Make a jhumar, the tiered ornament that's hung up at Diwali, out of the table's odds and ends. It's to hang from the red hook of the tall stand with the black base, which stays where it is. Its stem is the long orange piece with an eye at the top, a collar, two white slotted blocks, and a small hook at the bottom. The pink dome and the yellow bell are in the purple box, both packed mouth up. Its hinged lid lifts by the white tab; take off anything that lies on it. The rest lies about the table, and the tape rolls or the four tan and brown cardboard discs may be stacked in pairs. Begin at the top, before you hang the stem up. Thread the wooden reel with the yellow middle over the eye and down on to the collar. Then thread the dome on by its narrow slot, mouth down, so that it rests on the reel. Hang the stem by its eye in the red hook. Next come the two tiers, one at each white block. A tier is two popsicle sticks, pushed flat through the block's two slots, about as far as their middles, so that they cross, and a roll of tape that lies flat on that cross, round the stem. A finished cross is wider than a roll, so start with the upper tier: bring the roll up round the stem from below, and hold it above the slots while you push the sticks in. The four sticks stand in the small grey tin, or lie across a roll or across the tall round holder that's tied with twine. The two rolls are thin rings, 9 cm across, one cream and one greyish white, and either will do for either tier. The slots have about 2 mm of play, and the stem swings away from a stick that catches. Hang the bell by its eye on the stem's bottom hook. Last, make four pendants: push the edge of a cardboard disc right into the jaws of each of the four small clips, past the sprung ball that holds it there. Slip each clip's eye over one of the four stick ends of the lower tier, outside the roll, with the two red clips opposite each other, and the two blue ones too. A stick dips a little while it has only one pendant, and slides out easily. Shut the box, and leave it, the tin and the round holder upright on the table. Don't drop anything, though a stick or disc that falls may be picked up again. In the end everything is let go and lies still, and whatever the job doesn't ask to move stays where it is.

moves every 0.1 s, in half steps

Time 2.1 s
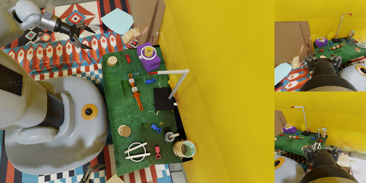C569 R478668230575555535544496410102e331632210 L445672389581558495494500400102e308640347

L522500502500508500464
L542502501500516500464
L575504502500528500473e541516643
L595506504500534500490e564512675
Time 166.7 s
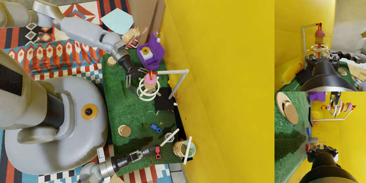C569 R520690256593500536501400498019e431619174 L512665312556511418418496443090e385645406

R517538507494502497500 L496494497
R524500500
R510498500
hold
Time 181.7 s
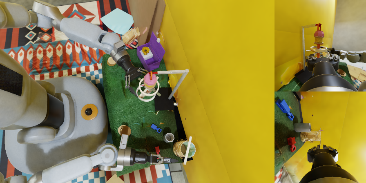C569 R543680241600499491499400499017e384664216 L511665312556511418418495443090e385645406

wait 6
R515502496
R528504492
R526502492
R521500493
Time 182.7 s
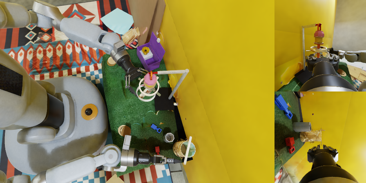C569 R547681241600499491499400499017e387665217 L511665312556511418418495443090e385645406

R519500495
R519498495
R515500494
R513498494
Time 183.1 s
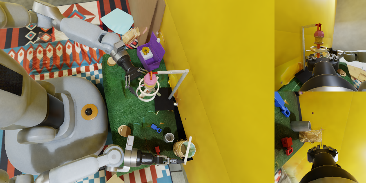C569 R550681240600499491499400499017e390665217 L511665312556511418418495443090e385645406

R513498496
R515498496
R515498496
R509498497
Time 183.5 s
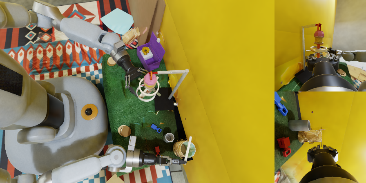C569 R552681240600499491499400499017e392665218 L511665312556511418418495443090e385645406

R502498498
hold
hold
R500500498500498500495
R500500498500498500495
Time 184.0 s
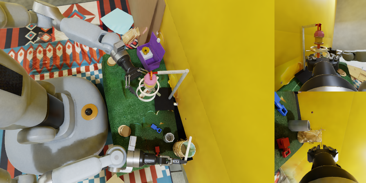C569 R552681240600499492499400499015e392665217 L511665312556511418418495443090e385645406

R501500496498500500493
R500500500500500500495
R500500500500500500495
R500500500500500500495
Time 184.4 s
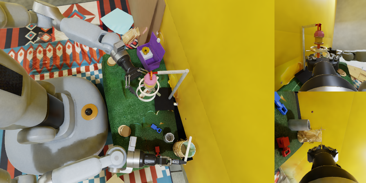C569 R552681240600499492499400499004e392665217 L511665312556511418418495443090e385645406

R500500500500500500495
hold
hold
hold
R500500500500500500506
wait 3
R500486500 L501500504502508498490
R500474500 L503502507503516496490
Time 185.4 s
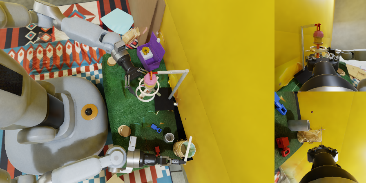C569 R552679240600500492500400499001e392665216 L511664312552511415415496447090e387645406

R499446506500496500500 L513504516505524495490
R500428510500492500500 L515508521507530493490
R499408530499478496500 L522504524508530491490
R495402552500466498500 L521504518506532491490
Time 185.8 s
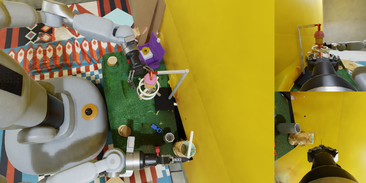C569 R552666245600501504501400499001e393662209 L512665314532511406405503469090e400642404

R491408563500456498500 L521500506506532489490
R492410574499450496500 L525496498506530489490
R493444580498444498500 L521494495504522490490
R493460588498438498500 L519496497501516492490
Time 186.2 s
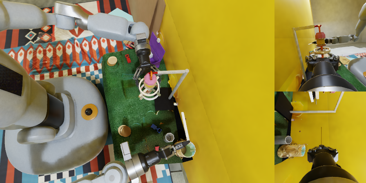C569 R549652263590500543500400498001e398655196 L515663313513512402401512489090e416639398

R496500584498438500500 L508502501503508496490
R498526585498438498500 L508502503
R500562575498446500500
R504578563498454502500 Le506482513
